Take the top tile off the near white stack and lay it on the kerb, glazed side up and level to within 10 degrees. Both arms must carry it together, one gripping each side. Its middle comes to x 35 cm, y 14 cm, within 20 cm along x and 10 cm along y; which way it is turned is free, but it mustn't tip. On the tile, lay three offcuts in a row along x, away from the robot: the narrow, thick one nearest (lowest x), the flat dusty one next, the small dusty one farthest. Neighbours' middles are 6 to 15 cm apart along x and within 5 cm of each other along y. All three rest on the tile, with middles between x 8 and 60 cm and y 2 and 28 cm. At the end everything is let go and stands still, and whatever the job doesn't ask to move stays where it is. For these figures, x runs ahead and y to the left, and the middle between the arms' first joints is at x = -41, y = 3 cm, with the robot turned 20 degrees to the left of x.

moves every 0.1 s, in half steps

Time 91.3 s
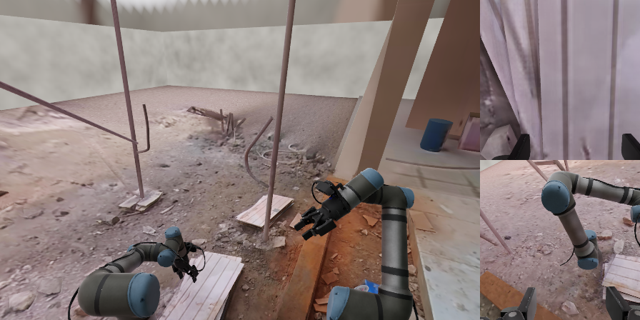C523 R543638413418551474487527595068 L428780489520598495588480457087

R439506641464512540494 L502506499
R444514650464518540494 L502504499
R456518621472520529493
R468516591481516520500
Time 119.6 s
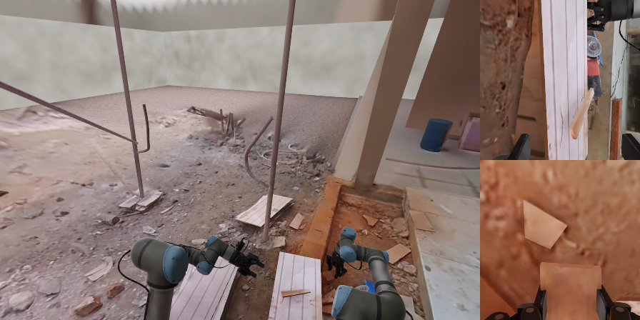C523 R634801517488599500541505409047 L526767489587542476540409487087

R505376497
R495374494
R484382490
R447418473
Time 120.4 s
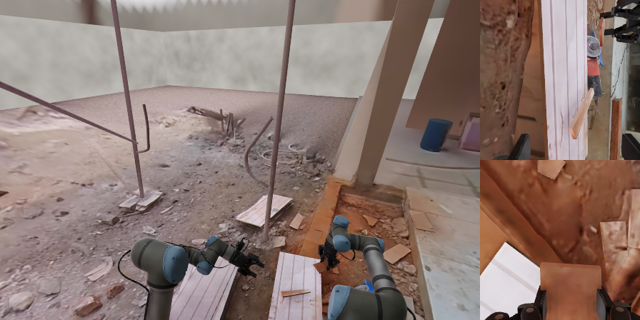C523 R613777507488599500541505409047 L526767489587542476540409487087

R374496441
R374498441
R374498441
R404512453
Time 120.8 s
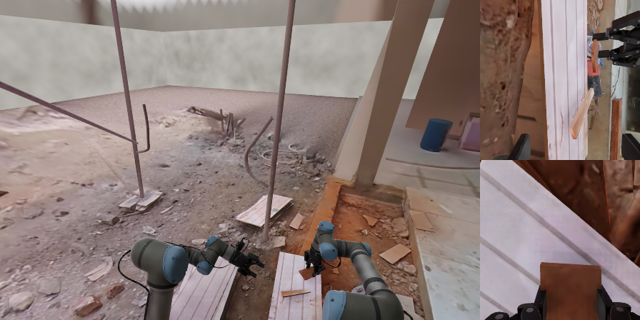C523 R590777497488599500541505409047 L526767489587542476540409487087

R433524468
R473534486
R488532493
R499522498
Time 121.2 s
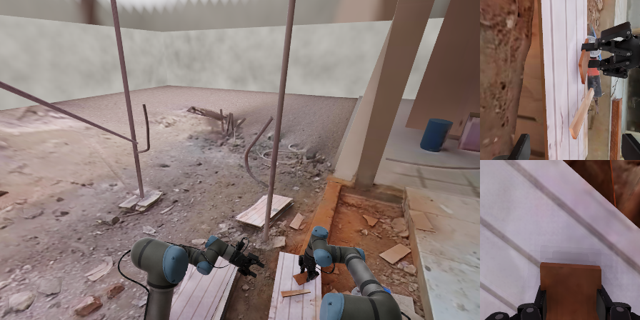C523 R585783494488599500541505409047 L526767489587542476540409487087

R499518498
R500508500500500500522
R502504499500500500522
R502502499500500500522
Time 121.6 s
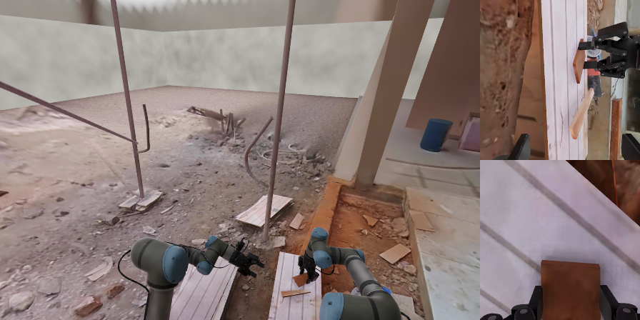C523 R584784494488599500541505409061 L526767489587542476540409487087

R502502499500500500515
hold
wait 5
R502486499
R504474498
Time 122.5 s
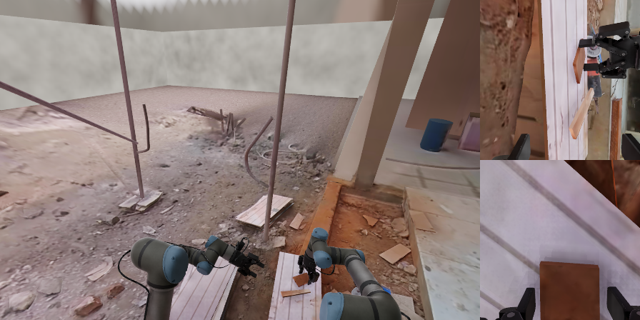C523 R585784494488599500541505409070 L526767489587542476540409487087

R516454506502494499484
R528442513503488496484
R566458535505470493486
R592480549507456492500
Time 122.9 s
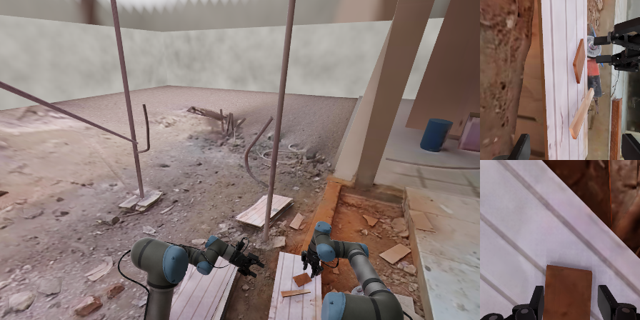C523 R592776497491600501551506414054 L526767489587542476540409487087

R615502562508444489500
R617506563510442488500
R620508564510442488500
R623510565510442488500
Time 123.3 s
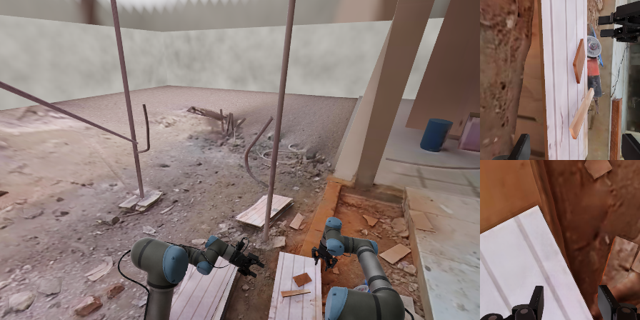C523 R613777508496600505579506438054 L526767489587542476540409487087

R621508566510440488500
R620510564510440488500
R615512562510444488500
R609518560508448489500
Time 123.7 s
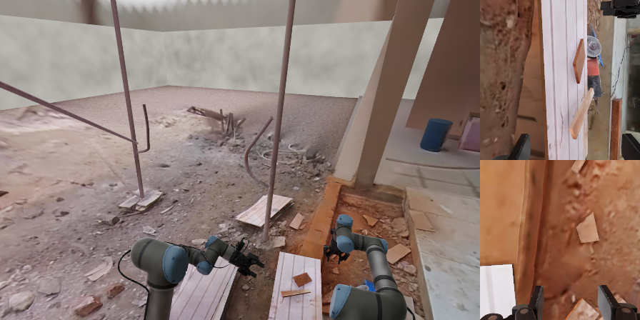C523 R634779520500599511596503471054 L526767489587542476540409487087

R584538550507460492500
R564556540504470494500
R530578525503484496500
R516584519501492497500
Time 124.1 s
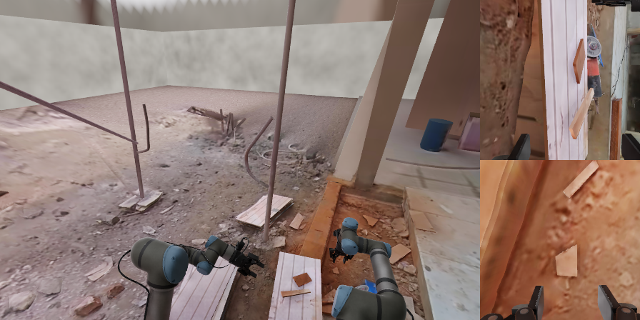C523 R645789527502599514599500488054 L526767489587542476540409487087

R503570510
R501550506
R499524503
R498512501
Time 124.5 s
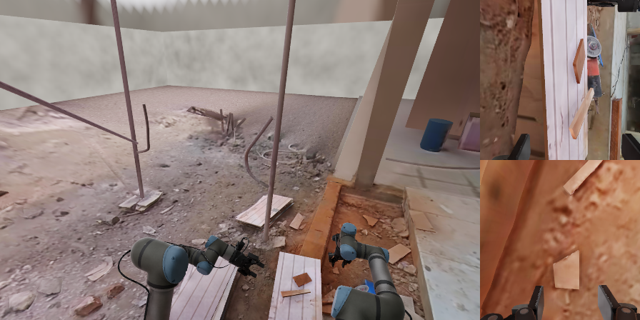C523 R645797528502599514599500488054 L526767489587542476540409487087

hold
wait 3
R499514503
R500526504
R499544507
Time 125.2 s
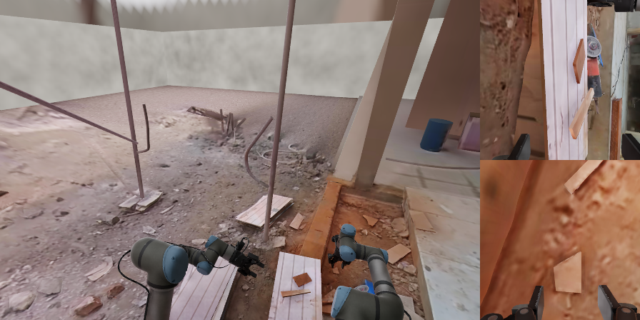C523 R645800529502599514599500488054 L526767489587542476540409487087

R500552509
R499552507
R501542506
R500522504
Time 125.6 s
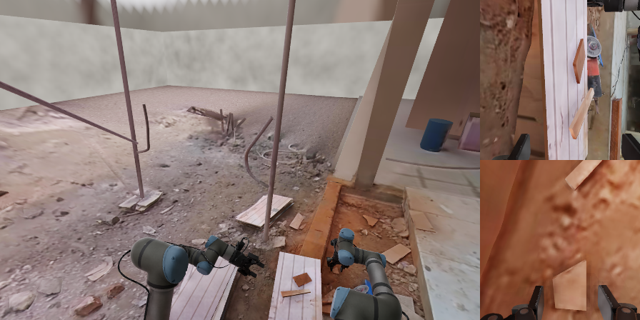C523 R645808530502599514599500488054 L526767489587542476540409487087

R501518502
R501508502500500500489
R501506502500500500489
R500500500500500500460
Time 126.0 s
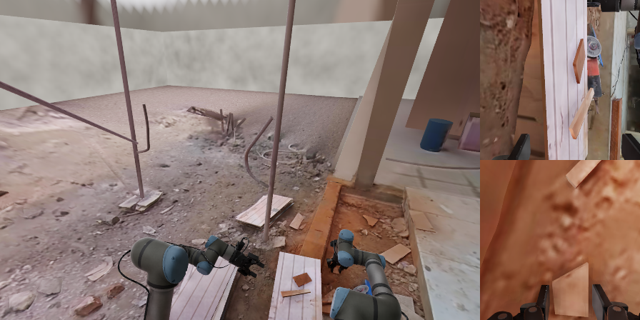C523 R645810530502599513599500488043 L526767489587542476540409487087

R500498500500500500460
R499498498500500500460
R499496498501500502473
R499496498501500502473
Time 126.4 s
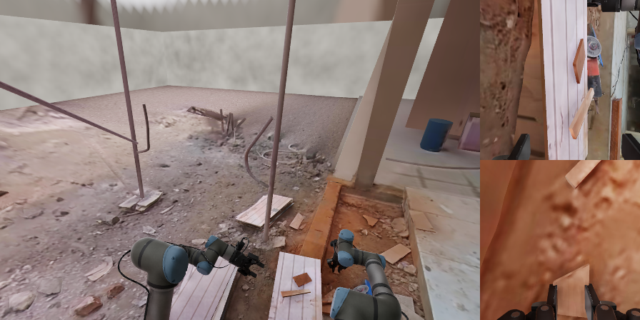C523 R645810530502599514599500488028 L526767489587542476540409487087

R499496498500500500473
hold
hold
hold
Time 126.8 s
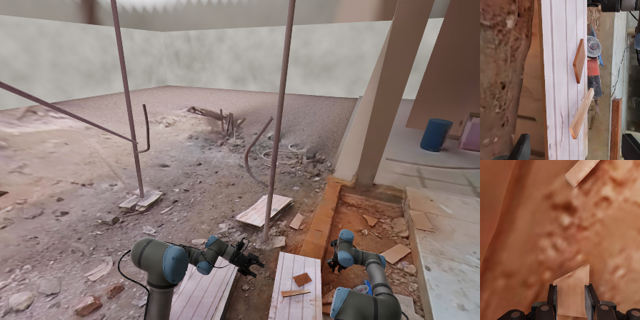C523 R645810530502599514599500488028 L526767489587542476540409487087

hold
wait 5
R500488500
R499478498
R501448497
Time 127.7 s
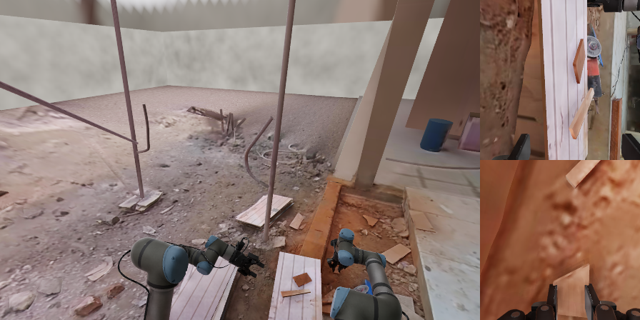C523 R645807529502599513599500488028 L526767489587542476540409487087

R502426499
R504398500
R505386502
R498380501
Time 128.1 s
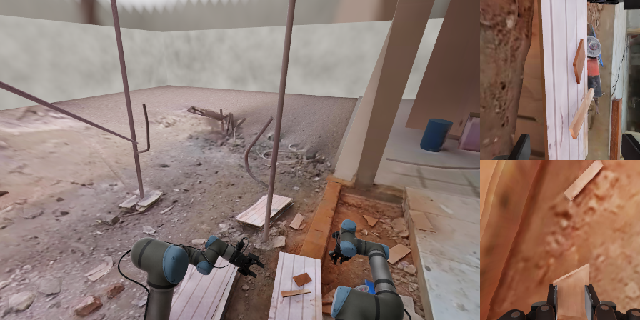C523 R645790529502599513599500488028 L526767489587542476540409487087

R488384499
R454416487
R422446478
R390480466
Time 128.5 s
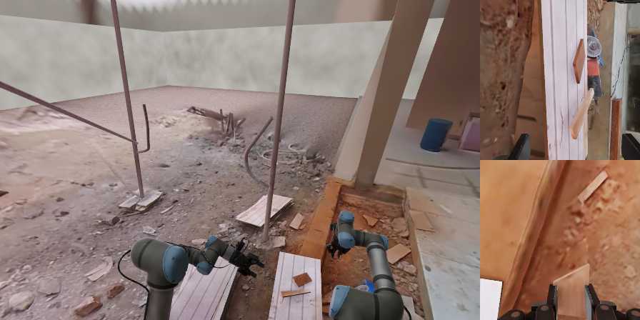C523 R635776526502599513599500488028 L526767489587542476540409487087

R381492465500502500490
R373500462
R373500462
R373502462
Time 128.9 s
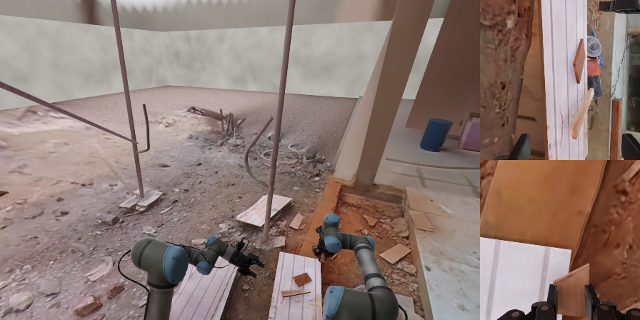C523 R616776520502599513599500488028 L526767489587542476540409487087

R374502461
R406516472
R440528482
R478538495
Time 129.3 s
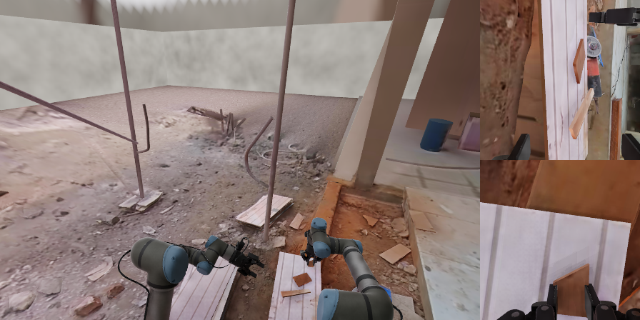C523 R597779514502599513599500488028 L526767489587542476540409487087

R490534498
R501524502
R500522500
R501514502500502500523
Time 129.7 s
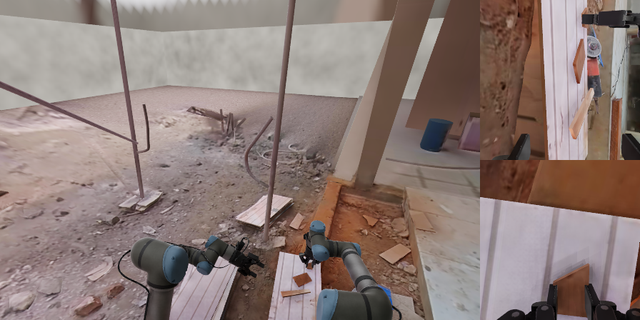C523 R596783514502599514599500488028 L526767489587542476540409487087

R501510502500502500523
R502506504500500500523
R501506502500500500513
R501506502
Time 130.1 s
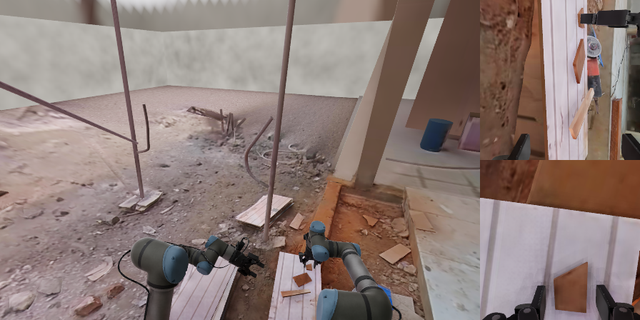C523 R596783514502599514599500487051 L526767489587542476540409487087

R501504502
R501504502
R500504500
R500504500
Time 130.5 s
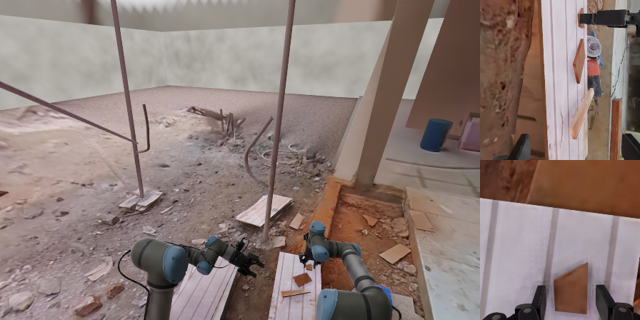C523 R596784514502599514599500487050 L526767489587542476540409487087

R501500502
R502500499
hold
R501488497
R500472496
R505438491500500500538
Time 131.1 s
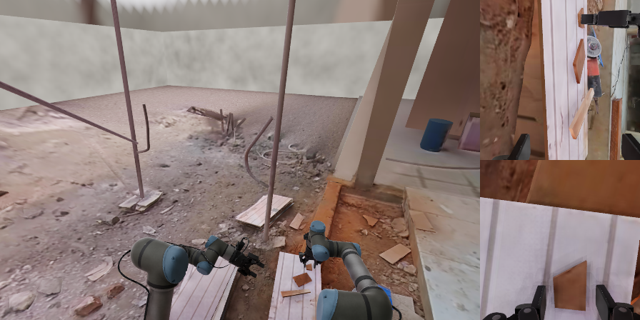C523 R596782514502599513599500487051 L526767489587542476540409487087

R508412489500500500538
R515396486500500500536
R518396482502500499523
R517418485502500499510
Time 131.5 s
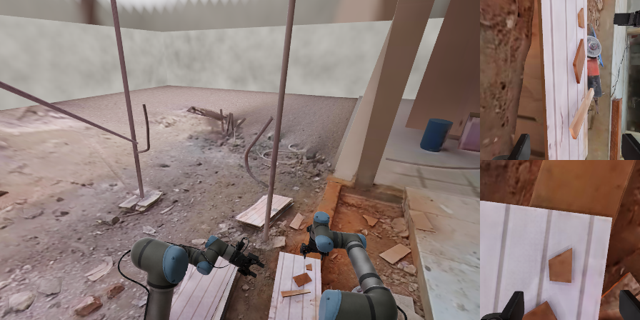C523 R599765511502599513599500487088 L526767489587542476540409487087

R513440489
R507472497
R504486498
R500494500
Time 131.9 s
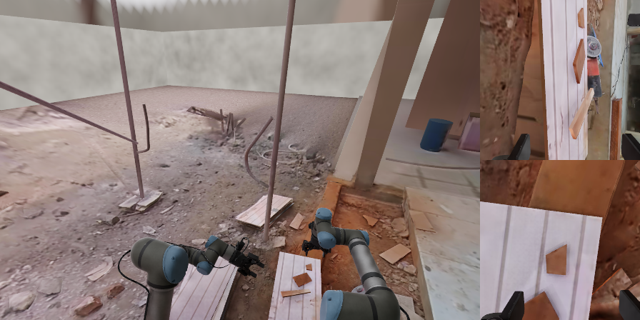C523 R600760510502599513599500487088 L526767489587542476540409487087

R500494500
R500494500
R500494500
hold
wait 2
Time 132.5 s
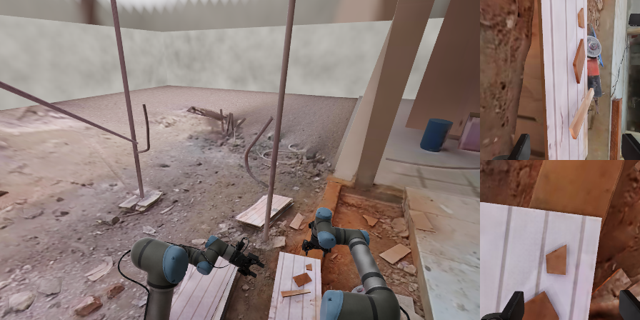C523 R600760510502599514599500487088 L526767489587542476540409487087

hold
hold
hold
hold
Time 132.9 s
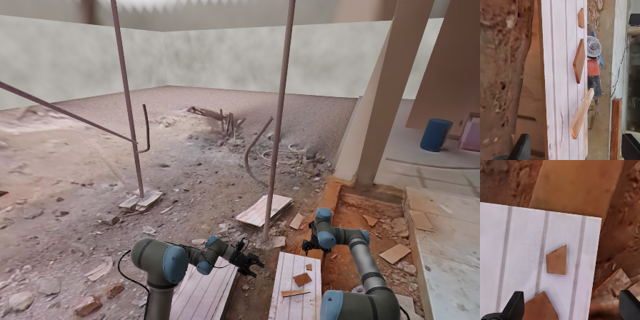C523 R600760510502599514599500487088 L526767489587542476540409487087

hold
hold
hold
hold
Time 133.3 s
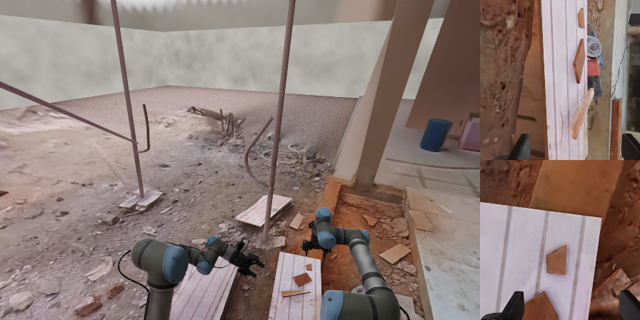C523 R600760510502599514599500487088 L526767489587542476540409487087

hold
hold
hold
hold
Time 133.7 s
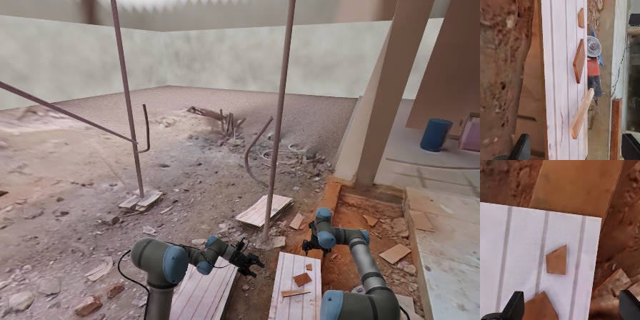C523 R600760510502599514599500487088 L526767489587542476540409487087

done
